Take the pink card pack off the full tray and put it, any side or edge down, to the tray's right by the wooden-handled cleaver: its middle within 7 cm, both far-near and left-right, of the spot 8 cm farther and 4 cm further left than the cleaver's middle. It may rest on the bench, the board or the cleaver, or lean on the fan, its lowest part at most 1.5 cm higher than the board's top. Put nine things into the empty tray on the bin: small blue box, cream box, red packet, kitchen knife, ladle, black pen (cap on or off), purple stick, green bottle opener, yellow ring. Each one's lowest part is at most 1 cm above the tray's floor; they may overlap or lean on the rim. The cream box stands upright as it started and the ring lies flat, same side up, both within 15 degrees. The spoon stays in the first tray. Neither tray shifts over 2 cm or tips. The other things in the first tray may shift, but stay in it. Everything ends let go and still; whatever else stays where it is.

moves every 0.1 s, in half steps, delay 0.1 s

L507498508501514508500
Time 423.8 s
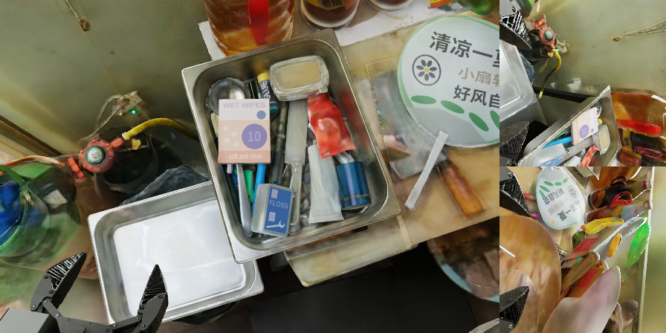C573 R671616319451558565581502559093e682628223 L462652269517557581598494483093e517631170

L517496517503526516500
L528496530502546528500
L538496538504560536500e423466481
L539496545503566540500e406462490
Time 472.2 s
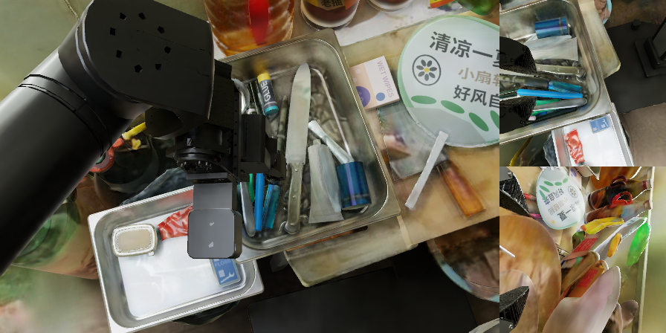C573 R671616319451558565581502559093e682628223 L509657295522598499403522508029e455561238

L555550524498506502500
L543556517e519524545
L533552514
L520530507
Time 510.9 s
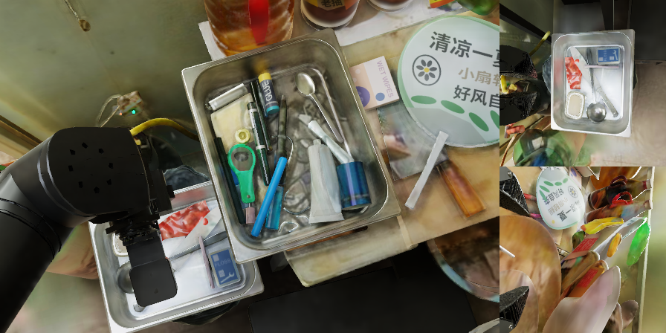C573 R671616319451558565581502559092e682628223 L462674289487599506405489471015e451565223

L521376555489500521500
L540394563486500525500
L578436567484500525500
L604472569486500523500
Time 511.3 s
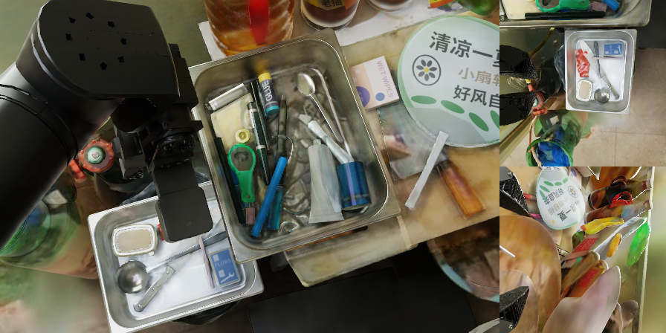C573 R671616319451558565581502559092e682628223 L470653301472596496409472470015e458554240

L605504553485502521500
L591518546485502521500
L572536539491502511500
L562550534
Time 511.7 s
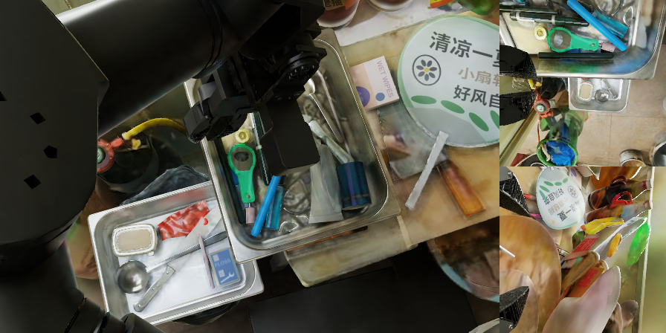C573 R671616319451558565581502559092e682628223 L487655310461591488413459473015e471550261

L543554523
L535552518
L517530509
L506510502
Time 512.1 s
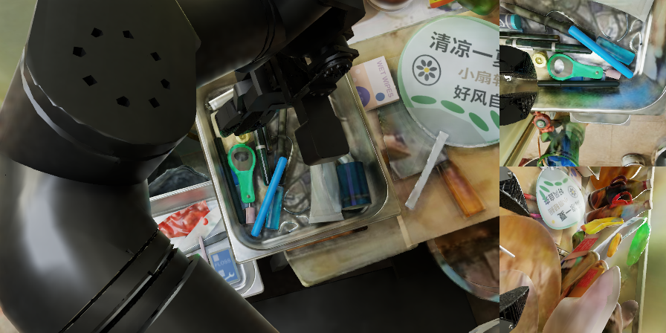C573 R671616319451558565581502559092e682628223 L496665314460591487413458474015e478555271

hold
hold
L488518501497498508500
L478538501495498514500
L472548496493500518500
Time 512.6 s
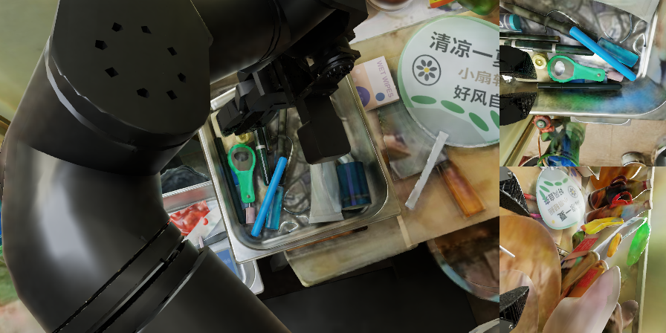C573 R671616319451558565581502559092e682628223 L494667315458590487415456473015e480557272

L470546494495500518500
L482528495497500510500
L494512494
hold
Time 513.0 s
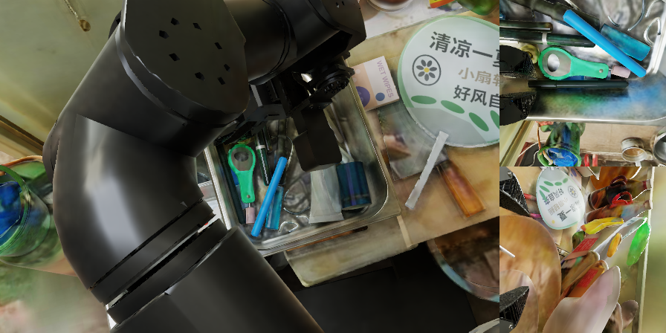C573 R671616319451558565581502559092e682628223 L490674314450585484419448474015e484562276

hold
L500504500
L500506500
L500508498
L500508498
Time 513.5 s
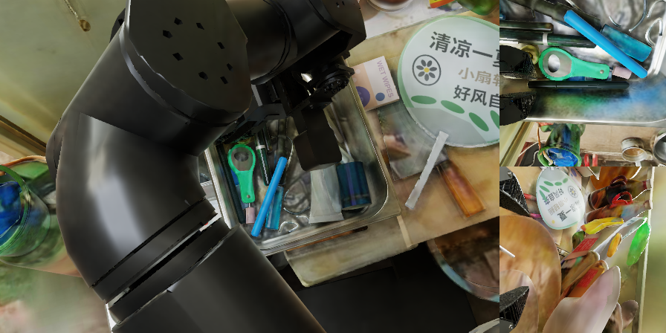C573 R671616319451558565581502559092e682628223 L490675314450585484419448474015e484562276

L500508498
L500508500
L500510500
L500510498
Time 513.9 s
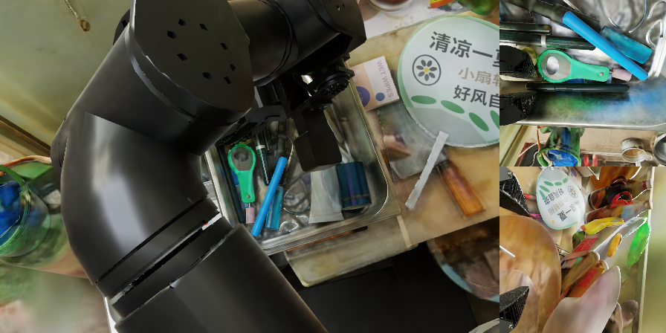C573 R671616319451558565581502559092e682628223 L491676314450585484419448474015e485563277

L500510498
L498508498
L498506498
L498504498
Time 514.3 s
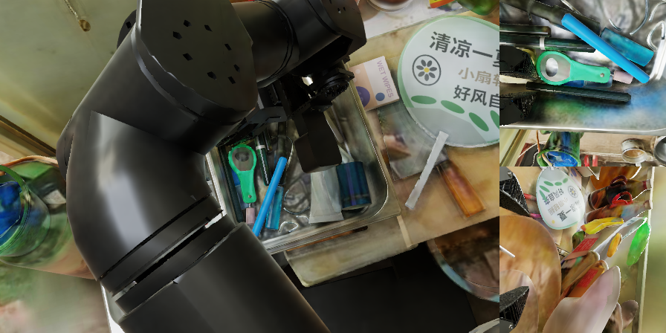C573 R671616319451558565581502559092e682628223 L491677315450585484419448474015e485564277

L498504498
L498504498
L500500500
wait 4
L500500498500500500484
L500500498500500500484
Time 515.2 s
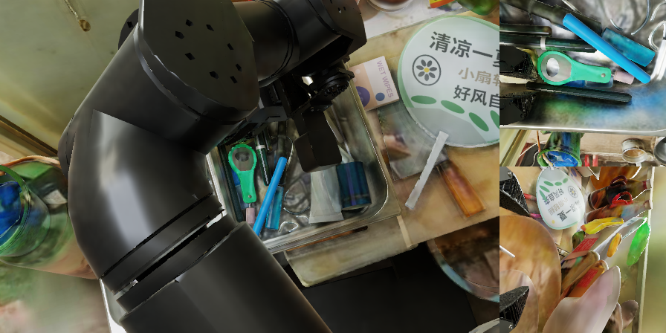C573 R671616319451558565581502559092e682628223 L491677315450585484419447474013e485564277

L500500500500500500487
L500500500500500500487
L500500500500500500487
L500480500
L500460500
L498442500
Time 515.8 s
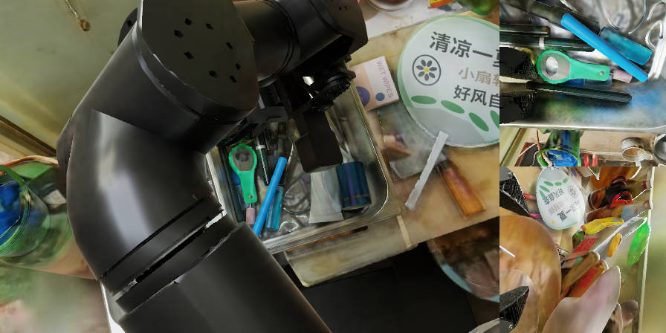C573 R671616319451558565581502559092e682628223 L491674314449585484419447475013e484561276

L498436498
L498422496
L498412494
L498426498
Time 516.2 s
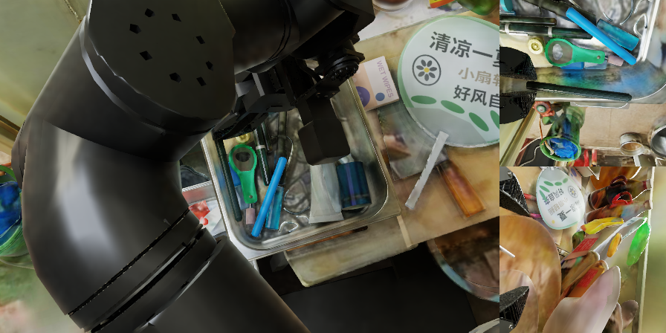C573 R671616319451558565581502559092e682628223 L490660312449585484419447475013e481554273

L500444498
L500470498
L500488502
hold
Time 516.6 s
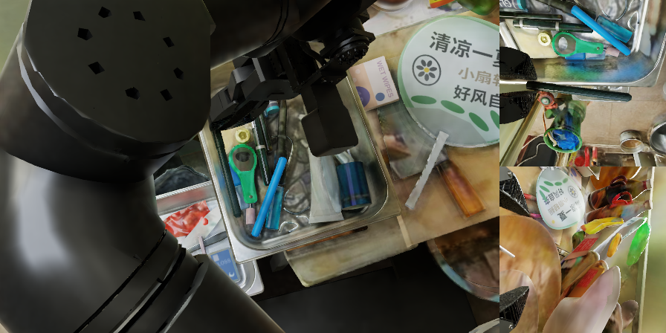C573 R671616319451558565581502559092e682628223 L490653312450585484419447475013e478549268

hold
L475494486510486495490
L450492473519472489490
L411486452531452484490
L390484439539440478490
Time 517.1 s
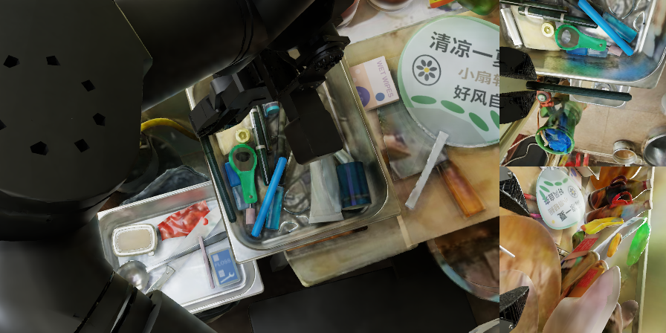C573 R671616319451558565581502559092e682628223 L481652308458590487423457454013e468551254

L386492427542434475490
L397504425544434475490
L420528429540434476490
L444546432538430476490
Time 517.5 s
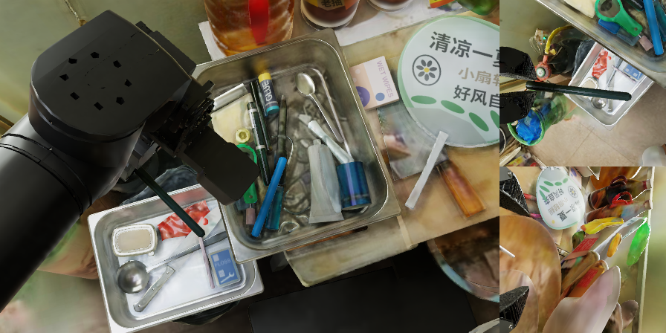C573 R671616319451558565581502559092e682628223 L459652294475597500450487415013e452564218

L468558440527426480490
L485564445517422479490
L497574450511424483490
L505590446511422483490e518540463
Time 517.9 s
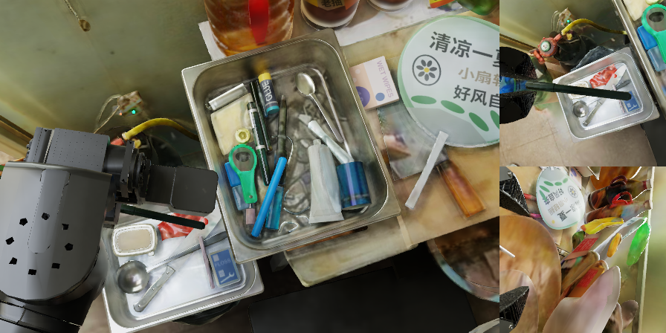C573 R671616319451558565581502559092e682628223 L453665283486599505502506400013e454586196

L516602443511424483490
L520606439509424483490
L526606446509424481490
L527602456509424483490
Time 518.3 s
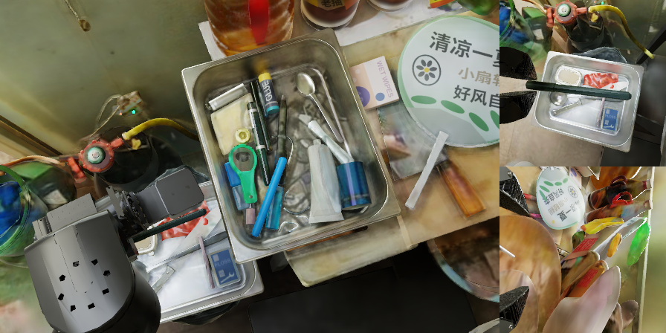C573 R671616319451558565581502559092e682628223 L455685272494599508556510418013e461598189

L532610462509424481490
L542620469509426479490
L552628475510426477490
L557630484510426475490
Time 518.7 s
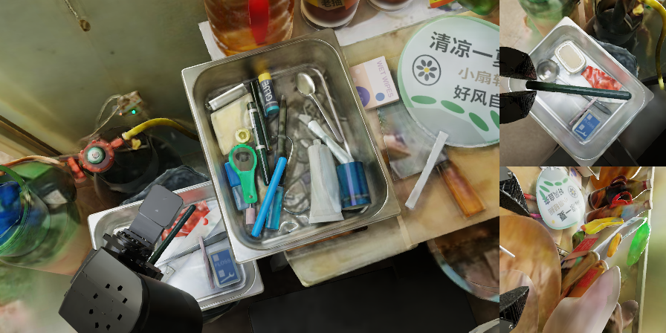C573 R671616319451558565581502559092e682628223 L460708265500599514591505458013e478619186

L561630488510424475490
L557628492510422475490
L546596495508432476490
L532566498507442480490
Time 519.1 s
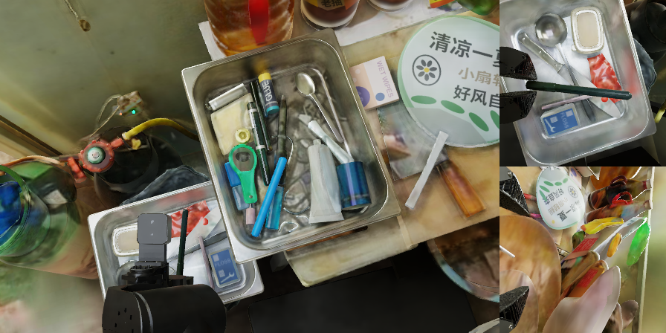C573 R671616319451558565581502559092e682628223 L472733262508597521599490508013e502637189

L516548503505466490490
L518546501502488496490
L514544503
L514546503
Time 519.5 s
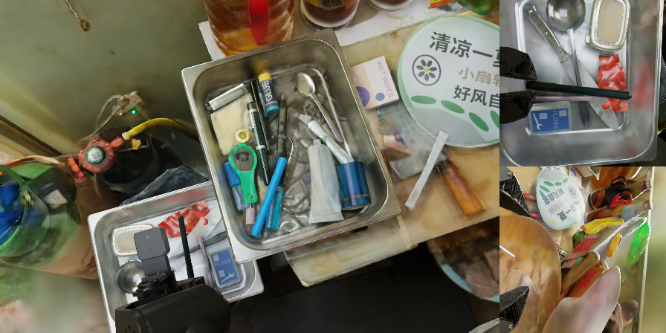C573 R671616319451558565581502559092e682628223 L474742263508597525597486521013e511641193

L516548503e493502512
L516548505e489500511
L508544501
L508542505
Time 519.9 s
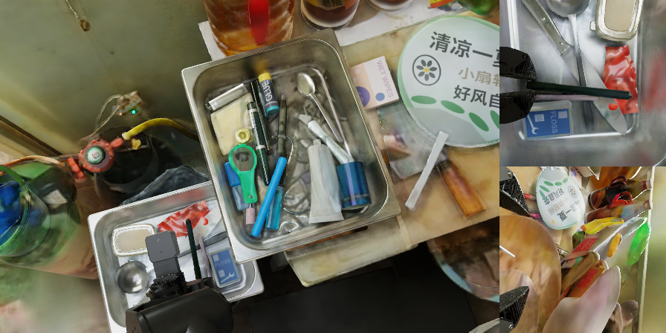C573 R671616319451558565581502559092e682628223 L477752263508597525597486522013e511642195

L508526505
L508510505
L504500506
L502498506
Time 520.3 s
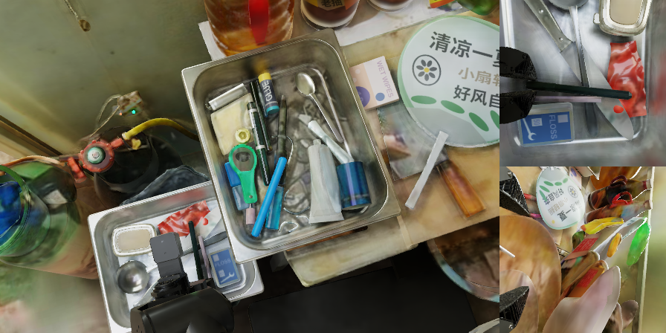C573 R671616319451558565581502559092e682628223 L477755263508597524597486522013e511642197

L504498504
L502498504
L502500504
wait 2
L502500504
L504500504
L502498502
L502498502e492498495
hold
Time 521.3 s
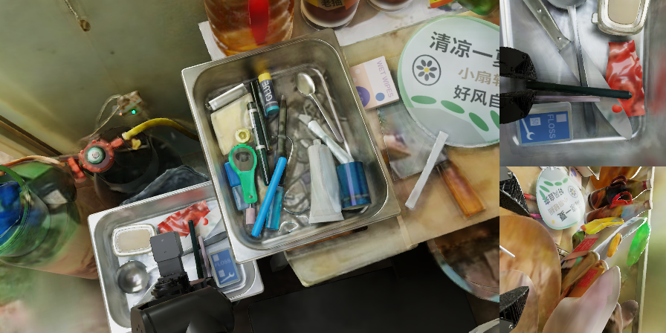C573 R671616319451558565581502559092e682628223 L478755264509596525596485522013e511642197

hold
L498500498500500500514
L498500498500500500507
L500500498500500500505
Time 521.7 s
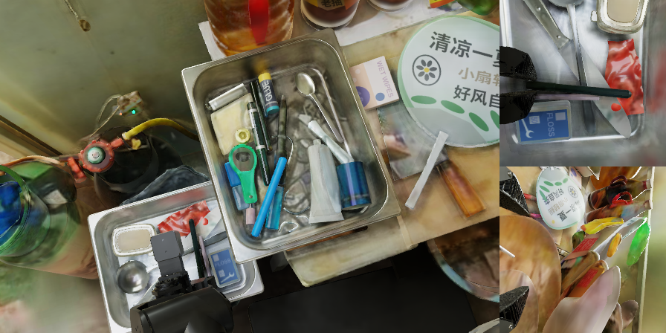C573 R671616319451558565581502559092e682628223 L478755264509596525597486522016e511642197

hold
hold
hold
L494468500
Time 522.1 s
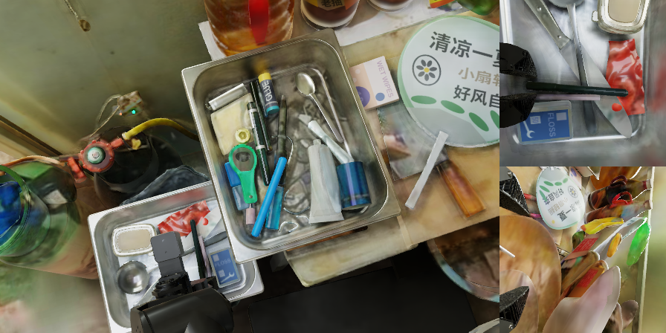C573 R671616319451558565581502559092e682628223 L478755263509596525597486522019e510642196

L488434499
L470412502497522508500
L458408501495544514500
L446402501491564521500
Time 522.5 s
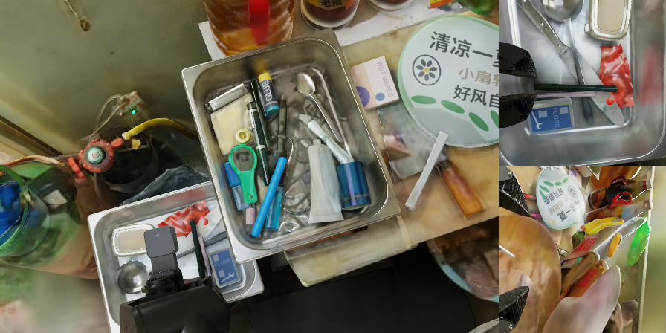C573 R671616319451558565581502559092e682628223 L474740264509597522599489508019e502637191

L442396496488574525500
L440384500488578525500
L444378500488576523500
L455384509491578519514
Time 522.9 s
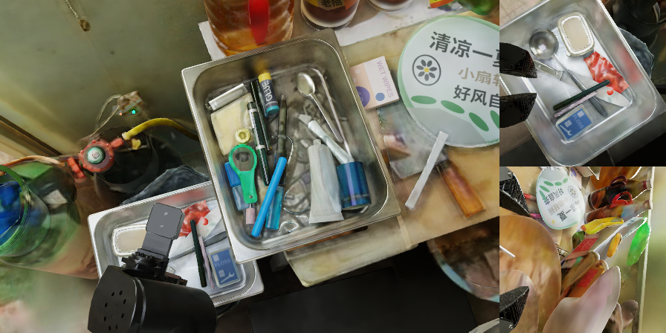C573 R671616319451558565581502559092e682628223 L462717264502599512590504458019e478620187

L469392510491578517514
L481396513491580513511
L487396517491582509505
L487388521493582510500
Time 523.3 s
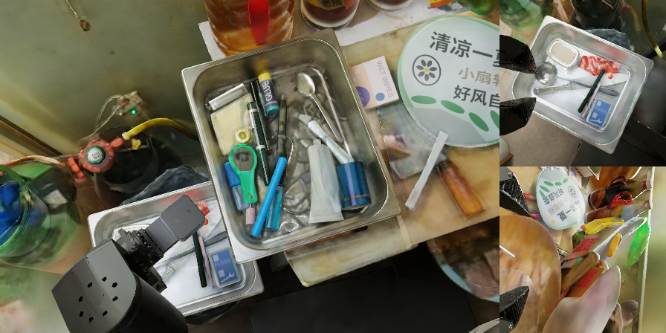C573 R671616319451558565581502559092e682628223 L459698266499600507558506419032e462600187

L488382523493580512500
L490384527495578512500
L492388530497578510500
L498400532497578508500
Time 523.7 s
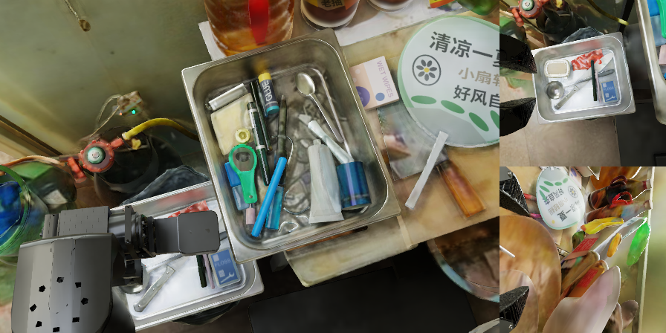C573 R671616319451558565581502559092e682628223 L460676270496600503502503400033e457586187

L502410532495576510500
L526418540493578510500
L545422551494578508500
L576446559492578507500
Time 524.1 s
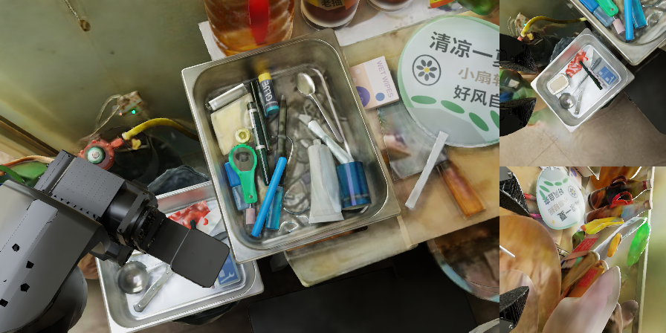C573 R671616319451558565581502559092e682628223 L466658277493600500441496419033e453578198

L600468564490576507500
L615492557486576507500
L611504553485576509500
L586516540488560507500
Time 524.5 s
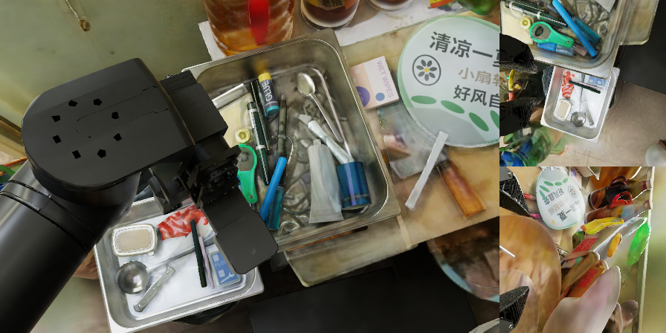C573 R671616319451558565581502559092e682628223 L488654289488599498409488461033e452565223

L564520530492544505500
L552534529496522504500e527498578
L552546529500506502500e526512570
L543554523
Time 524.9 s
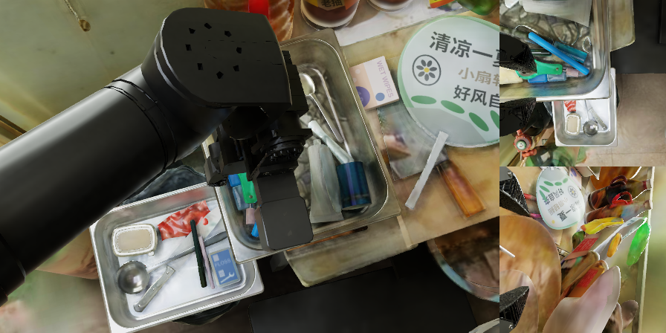C573 R671616319451558565581502559092e682628223 L499659295485599497403485479033e457559242

L533552518
L515530511
L506508504
L500498506
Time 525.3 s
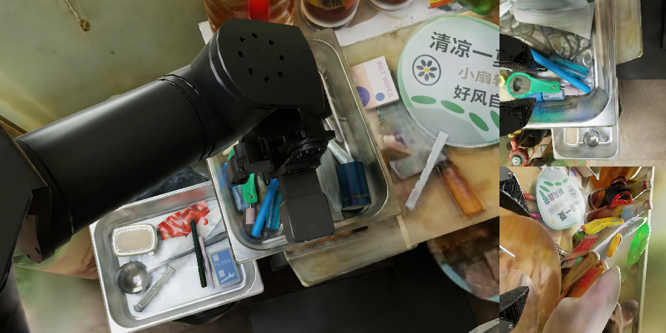C573 R671616319451558565581502559092e682628223 L504667297485599497403485479033e460562250

L500498506
L498498504
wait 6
L498518502500502500500
L494538500500504500500
L495548492498506500500
L495548490496506500500
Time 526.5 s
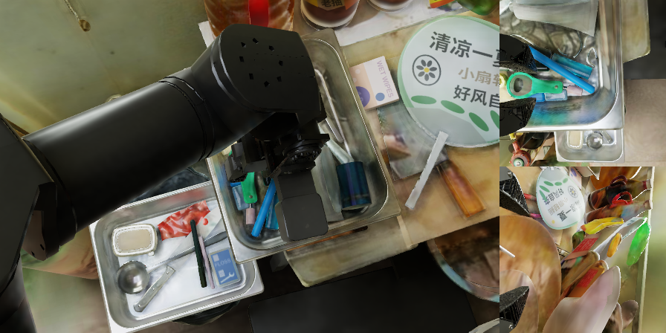C573 R671616319451558565581502559092e682628223 L503672298485599498403485481033e460563251

L499530492
L498512494
L500504496
hold
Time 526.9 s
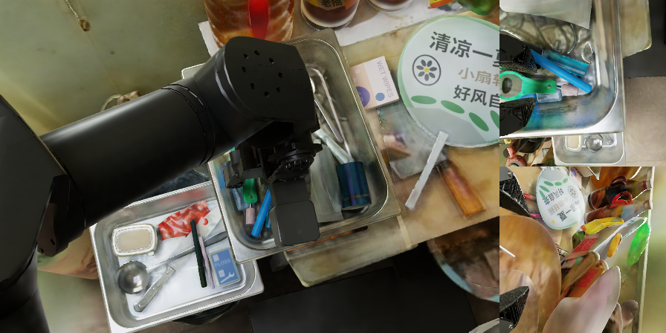C573 R671616319451558565581502559092e682628223 L503676297485599497403485483033e461565252

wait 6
L500502500
L500506500
L500508500
L498508500
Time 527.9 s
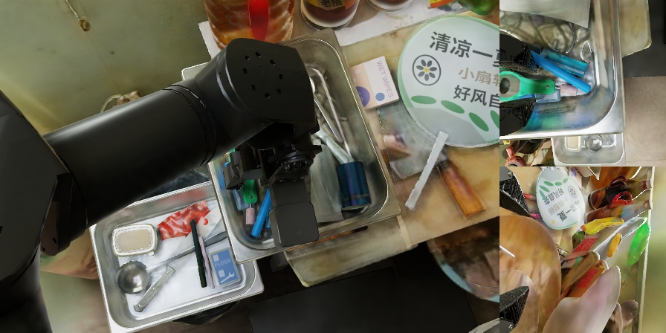C573 R671616319451558565581502559092e682628223 L503677297485599497403485483033e461565253

L498504500
L498506500
L500506500
L500508500
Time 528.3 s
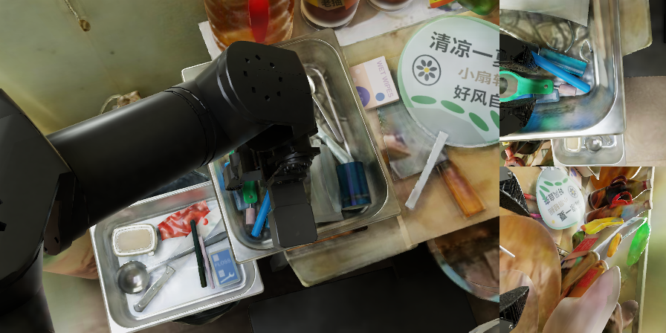C573 R671616319451558565581502559092e682628223 L502678297485599497403485483033e461566253

L500508500
L498506500
hold
hold
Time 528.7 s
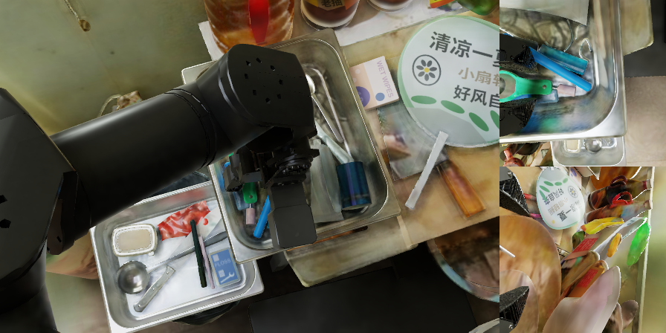C573 R671616319451558565581502559092e682628223 L502679297485599497403485483033e461566253

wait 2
L500502500500498502466
L500502500500498502466
L504502500500500498474
L504502498500500498475
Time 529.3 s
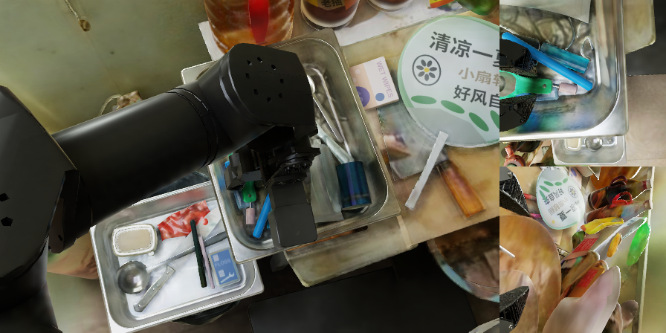C573 R671616319451558565581502559092e682628223 L502679297484599497403484483025e461566253

L504502498500500498475
L504502498500500498475
L504484498
L504464498
L498444500
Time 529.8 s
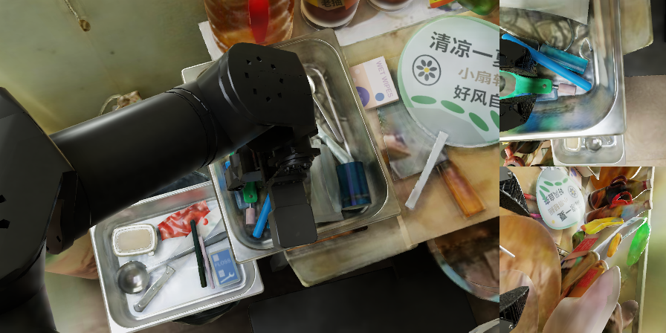C573 R671616319451558565581502559092e682628223 L502676296485599496403484483025e461565252

L496434504
L494422504
L492412503
L492426505
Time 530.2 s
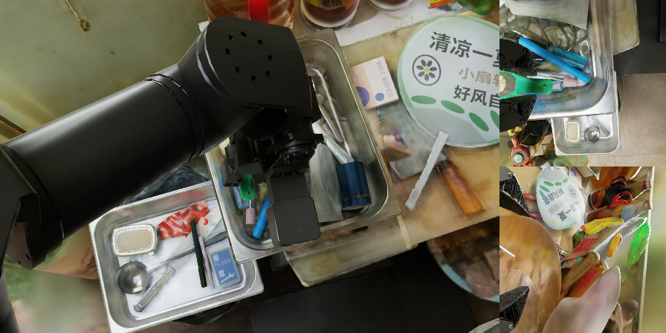C573 R671616319451558565581502559092e682628223 L501662296485599496403484483025e459560248

L494442506
L498470502
L500486504
L502496502
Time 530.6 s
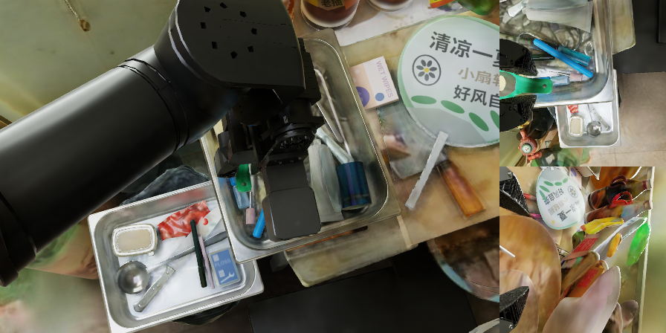C573 R671616319451558565581502559092e682628223 L500656296485599497403484483025e458557244

L502496502
L502496502
L502496502
L502496502
L502496500
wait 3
L471496488
L441496476
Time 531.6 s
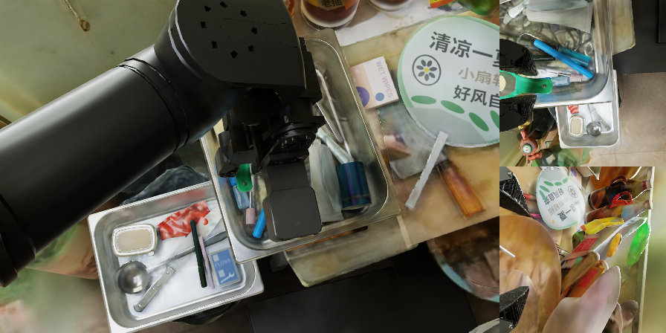C573 R671616319451558565581502559092e682628223 L498655295485599497402485484025e456558240

L402496460
L379496446
L374516440
L380536436
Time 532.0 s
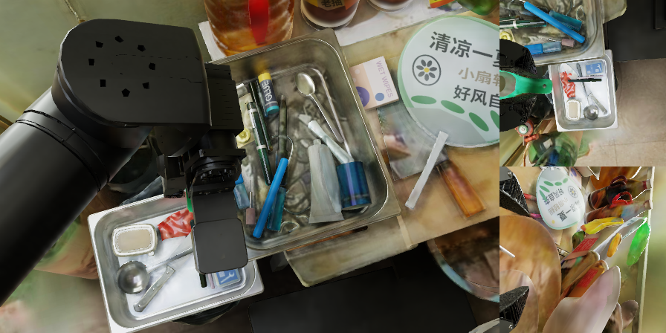C573 R671616319451558565581502559092e682628223 L476655286484599498403484484025e452564224

L416576435506494492490
L446606438515492485490
L484628439515494481490
L507636446513494483490
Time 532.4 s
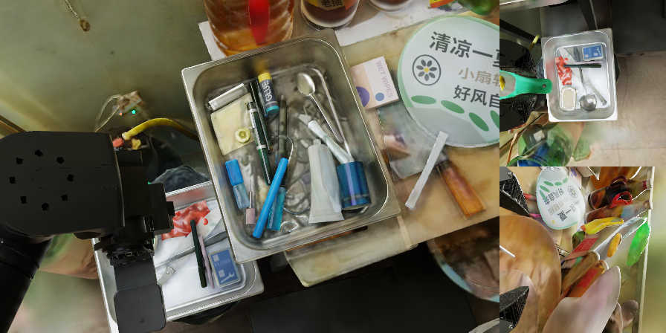C573 R671616319451558565581502559092e682628223 L463674276492599507402494480025e451573207

L521640451513496483490
L523640449513498483490
L521642449509496487490
L515646449507496488490
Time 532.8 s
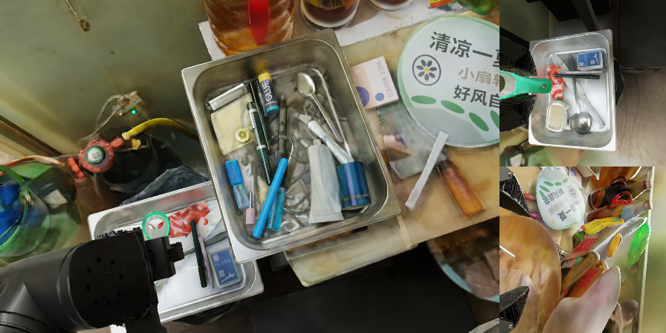C573 R671616319451558565581502559092e682628223 L467701271503598520403507477025e452579205

L507648452
L501652448494504500490
L501644458492506501490
L503636460492504501490
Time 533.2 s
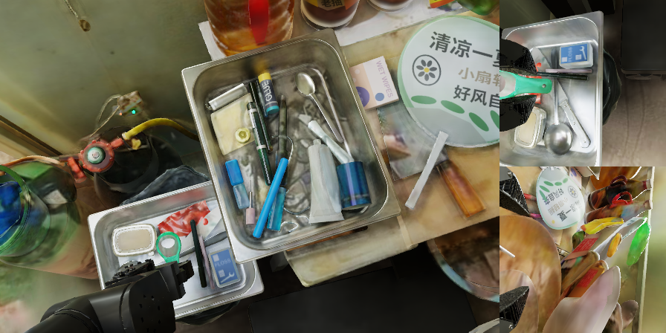C573 R671616319451558565581502559092e682628223 L467729265506597522404511476025e453583225

L503602478
L505576486
L502558494
L504554498
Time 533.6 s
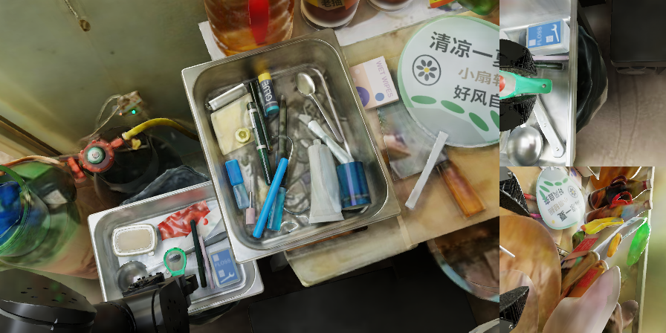C573 R671616319451558565581502559092e682628223 L468744263505598520403510476025e458596236

L506550498
L508550499
L506530498
L504512498
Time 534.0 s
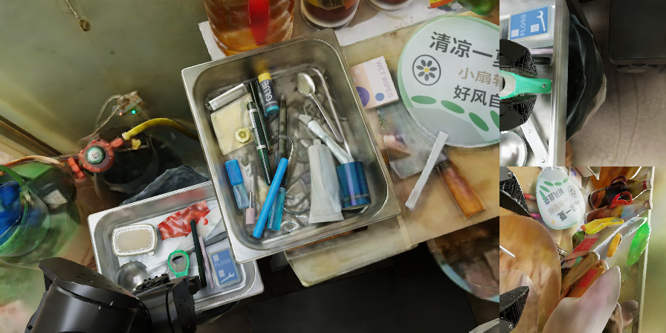C573 R671616319451558565581502559092e682628223 L469754262505598520403510477025e463604239

hold
hold
L504500502
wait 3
L502500500500502500514
L502500500500502500509
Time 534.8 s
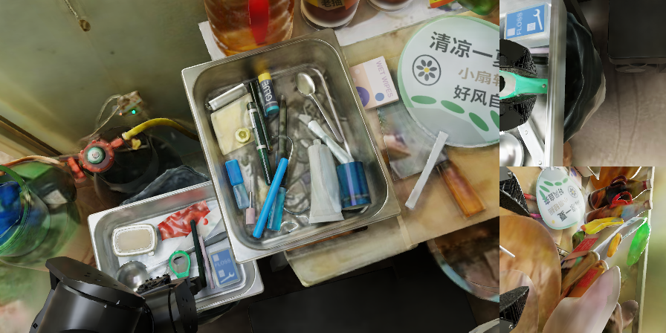C573 R671616319451558565581502559092e682628223 L468754263505598520403510477025e464605239

L502500500500500500507
hold
hold
hold
